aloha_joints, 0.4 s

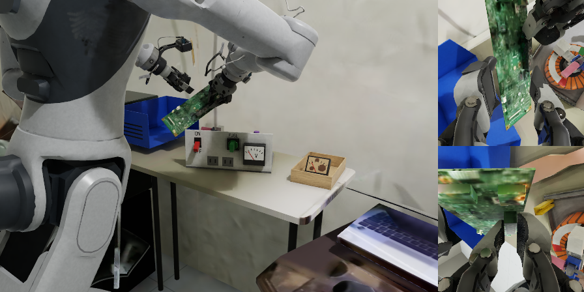R joints -22 -60 15 -83 26 30 40, 467 28 169, 16 66 -73, 7 -75 -66, 13. L joints -101 63 124 -129 78 13 -63, 409 84 222, 73 -30 -61, -47 -87 -13, 34. Camera -517 -756 445, 75 58 -32, 61 -79 0
[-1.765, 1.103, 2.158, -2.254, 1.362, 0.235, -1.097, 0.28, -0.384, -1.051, 0.256, -1.452, 0.457, 0.527, 0.702, 0.11]

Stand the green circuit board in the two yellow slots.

[-1.764, 1.037, 1.911, -2.169, 0.880, -0.001, -1.052, 0.29, -0.444, -0.976, 0.273, -1.509, 0.447, 0.417, 0.650, 0.00]
